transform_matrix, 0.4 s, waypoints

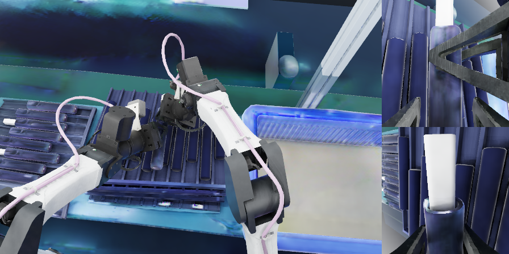R 429 57 264, 10 57 -81, 2 -82 -57, 31. L 381 68 273, 63 -45 -63, 1 -81 58, 46. Camera 8 -46 1051, 46 3 -89, 10 -100 2
right matrix: 0.995 0.025 0.098 0.429 -0.036 -0.820 0.572 0.057 0.095 -0.572 -0.815 0.264; gripper: 0.031
left matrix: 0.773 0.007 0.635 0.381 0.376 -0.811 -0.448 0.068 0.511 0.585 -0.630 0.273; gripper: 0.046

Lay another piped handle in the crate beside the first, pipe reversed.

right matrix: 0.996 0.027 0.091 0.427 -0.031 -0.813 0.582 0.058 0.090 -0.582 -0.808 0.266; gripper: 0.000
left matrix: 0.773 0.007 0.635 0.357 0.377 -0.810 -0.449 0.103 0.511 0.586 -0.629 0.290
